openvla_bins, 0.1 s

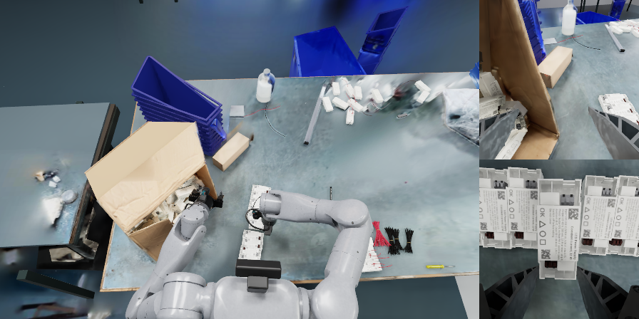R 130 305 1342, 2 52 85, 14 -84 52, 37. L -121 139 1267, 18 -39 90, 98 19 -11, 78. Camera 1358, -1 -53 -85

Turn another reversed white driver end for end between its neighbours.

130 127 129 130 129 128 77 128 128 128 128 128 128 255
